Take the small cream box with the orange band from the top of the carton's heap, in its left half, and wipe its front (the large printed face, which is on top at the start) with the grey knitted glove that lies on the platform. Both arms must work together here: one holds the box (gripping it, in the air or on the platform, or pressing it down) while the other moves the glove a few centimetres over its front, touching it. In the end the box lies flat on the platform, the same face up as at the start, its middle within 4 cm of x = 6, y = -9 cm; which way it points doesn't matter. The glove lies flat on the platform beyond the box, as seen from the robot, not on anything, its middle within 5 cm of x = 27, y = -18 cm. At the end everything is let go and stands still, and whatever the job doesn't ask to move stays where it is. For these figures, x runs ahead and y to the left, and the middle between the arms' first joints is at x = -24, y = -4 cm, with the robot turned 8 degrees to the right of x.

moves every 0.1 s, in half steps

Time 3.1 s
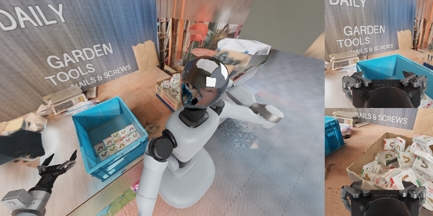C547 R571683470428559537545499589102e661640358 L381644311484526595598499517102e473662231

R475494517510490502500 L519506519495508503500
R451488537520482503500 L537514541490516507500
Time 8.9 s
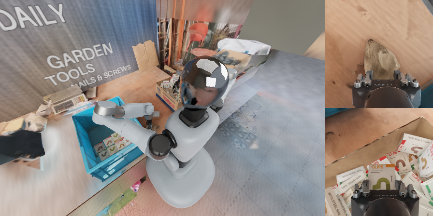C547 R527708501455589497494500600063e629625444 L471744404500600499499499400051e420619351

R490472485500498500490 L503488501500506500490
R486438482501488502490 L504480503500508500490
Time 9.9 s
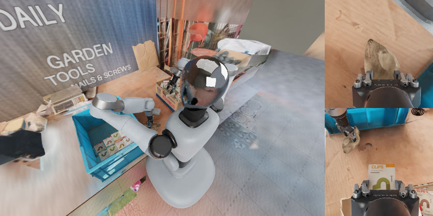C547 R511687468460589479454500589063e625617446 L473731403500600498478499403051e424604350

R453540383501466502490 L501458497503516501490
R460558383500468500490 L503464492503516501490
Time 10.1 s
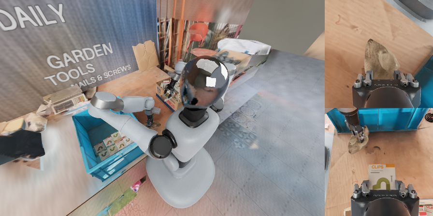C547 R507692457462589476444499583063e622616447 L473727403500600499472499404051e424601348

R464570388500468500490 L502468487500516500490
R468574386497468499490 L502474486500516500490
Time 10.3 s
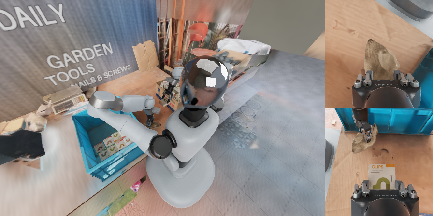C547 R503699447465590473436498577063e618616450 L473724401500600499466499406051e424599347

R469576388497468499490e443494529 L502476486503514501490
R469576388497468499490e432494531 L502482481502512499490
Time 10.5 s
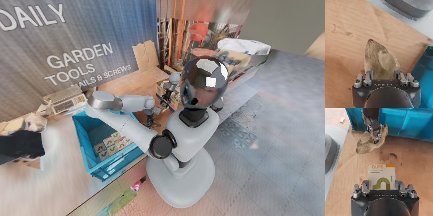C547 R500707436468589469428499569063e612616453 L473722400500600499461499408051e424597345

R471576391499470498490 L502484478500510500490
R470576390497470499490 L500488482500508500490
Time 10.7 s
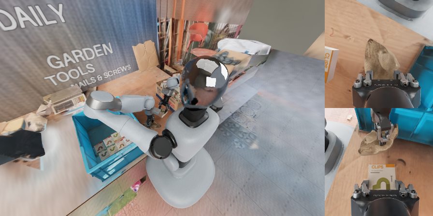C547 R497715426472590466421499562063e604617456 L474721398500600499458499409051e424596343

R471576389497468499490 L501492484500508500490
R472582398497472499490 L497494486500506500490
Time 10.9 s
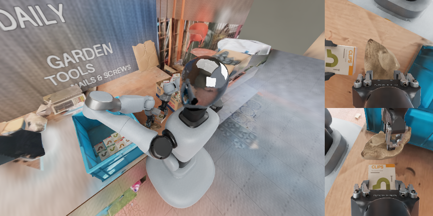C547 R494723416476590463415499553063e595619459 L474720396500600499456500410051e424595342

R471588405498476501490 L498494488500506500490
R478584432499488498490 L497496495
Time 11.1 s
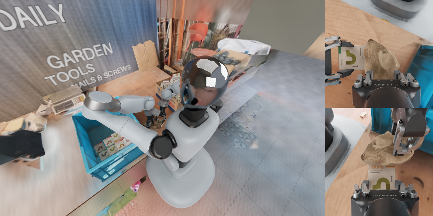C547 R491732407478590461412499547063e586623461 L474720395500600499454500411051e423595341

R486578451
R490556476
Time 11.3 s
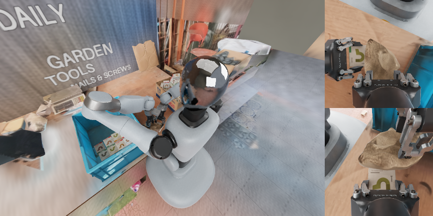C547 R490739404479590461412500547063e581626461 L474719395500600499454500411051e423595341

R496540484e470504502
R495528494e475492499
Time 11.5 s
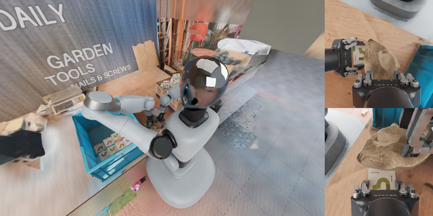C547 R490743403479590461412500547063e578627462 L474719395500600499454499411051e423595341

R499524498
R496510500499500503520
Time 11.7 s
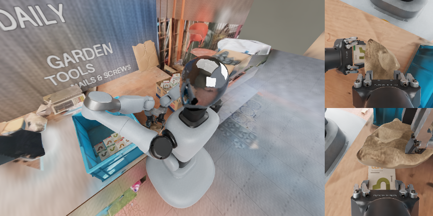C547 R490745403479590461412500547064e577627462 L474719395500600499454499411051e423595341

R495502498499500503520
R497500499501500502517e488486499
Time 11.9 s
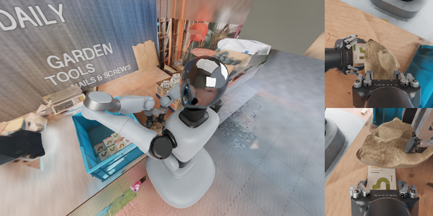C547 R489746403479590461412500547079e576627462 L474719395500600499454499411051e423595341

R497496499500500500506e488482499
R505494513 L505518506
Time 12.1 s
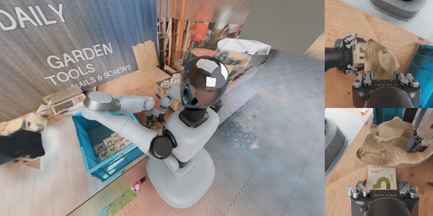C547 R490746403479590461412500547082e576626462 L474720395500600500454500411051e423595341

R510494528 L514534513
R513498538 L522552516
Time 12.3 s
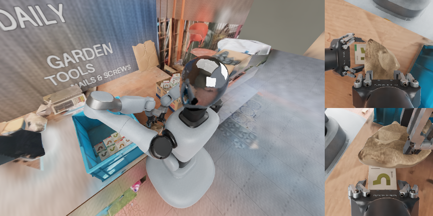C547 R491746406479589460411500547082e578625461 L475724397500600500454500411051e424597345

R514498536 L524560519
R508498520501500502460 L519554515
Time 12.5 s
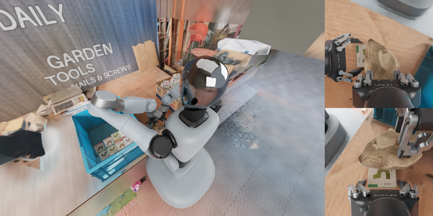C547 R493746409479590461412500547077e580625461 L477729399500600500454500411051e425601350

R500496509501500502460 L514544511
R496496502500500500460 L508534507
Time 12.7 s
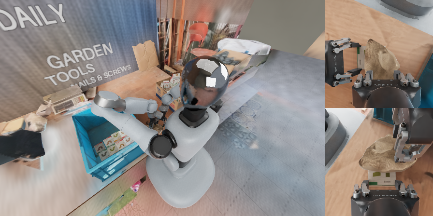C547 R493746409479590461412500547063e581624461 L479733400500600500454500411051e425604352

R497496499500500500460 L504530503e495534512
R496496500500500500460 L500526500e491534505
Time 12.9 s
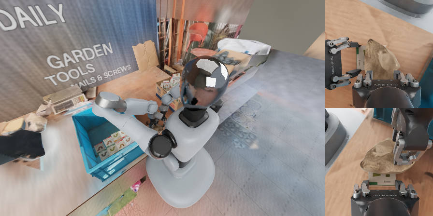C547 R493746409479590461412500547063e580624461 L478736400500600499453499412051e425606354

R496496500500500500460 L504524500
R497496499 L504512503
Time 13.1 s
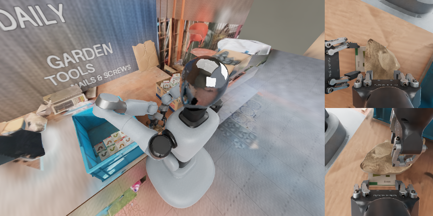C547 R493746409479590461412500547063e580624461 L478737400500600499454499411051e425608354

L503504501
hold
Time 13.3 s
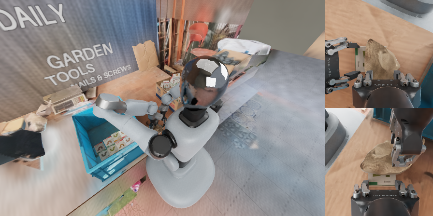C547 R493745410479590461412500547063e580624461 L478738400500600499454499411051e425609354

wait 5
L510502497
L515502494
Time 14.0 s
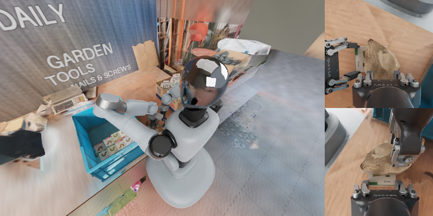C547 R493745410479590461412500547063e580624461 L479738400499600500454499411051e425609354

L535502482
L555502471
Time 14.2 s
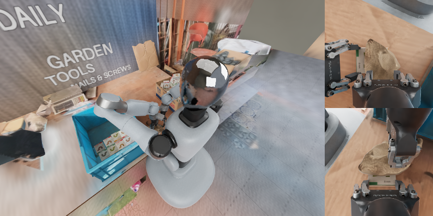C547 R493745410479590461412500547063e580624461 L481738400498600501455500411051e425609355

L566502461
L567504456e506530520
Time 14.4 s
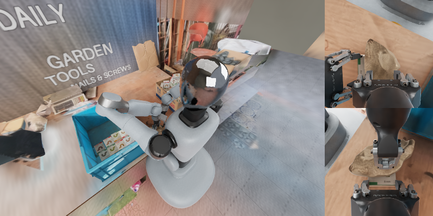C547 R493745409480590461412500547063e580624461 L487737397498600502455501411051e426610357

L550504463e500530513
L537504472
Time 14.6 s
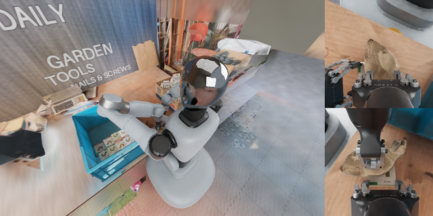C547 R493745409480590461412500547063e580624461 L490738395499600501455501411051e426613358

L512504485
L498502492
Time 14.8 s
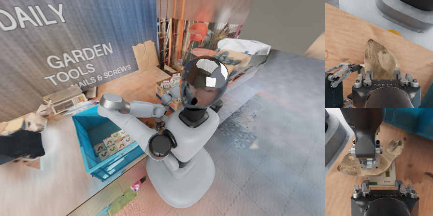C547 R493745409480590461412500547063e580624461 L491738395500600501454500411051e426613358

L473502505
L451502519
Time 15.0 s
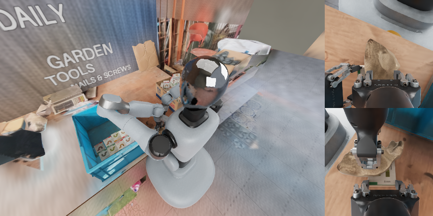C547 R493745409479590461412500547063e580624461 L490738395502600499452500412051e426613357

L433502528
R504502500 L425504534501494506490
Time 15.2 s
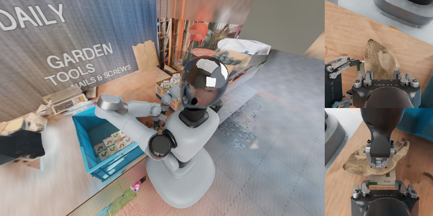C547 R492745410479590461412499547064e580624461 L486738397502600499452500412051e424612355

R504502500 L440504527501494506490e484506479
R504502500 L456504519500496504490e486510482
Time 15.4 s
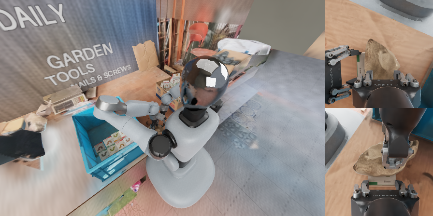C547 R492745410479590461412499547064e580624461 L482738399501600499453500412051e423612354

R504502500 L477504508
R504502500 L482502505
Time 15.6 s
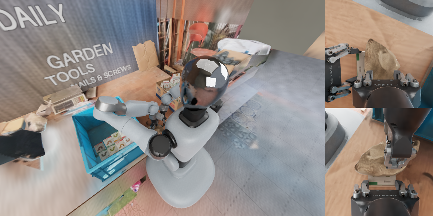C547 R492745410479590461412499547064e580624461 L481738399501600499453499412051e423613353

R504502500 L482502505
R504502500 L484502504
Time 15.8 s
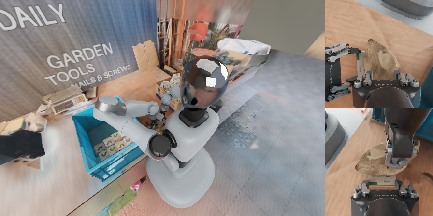C547 R492745410479590461412499547064e580624461 L481738400501600499453499412051e423613353

R504502500 L484502504
R504502498 L486502503
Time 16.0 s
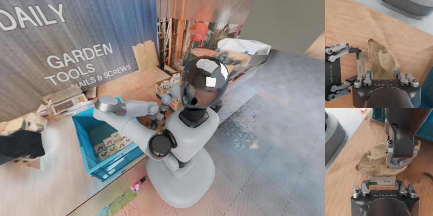C547 R492745410479590461412499547063e580624461 L481738400501600499453499412051e423613353

R504502498 L486502503
R504502498 L488502502
R504502498 L488502502
R504502498500500500526 L479490504
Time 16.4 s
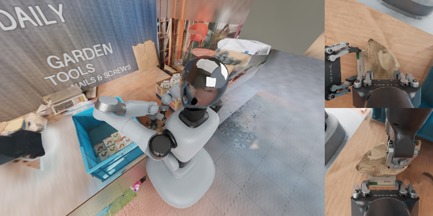C547 R492745409479590461412500547064e580624461 L480737400501600499453499412051e423613353

R504500498500500500526 L471480506
R501500502500500500522 L466474513
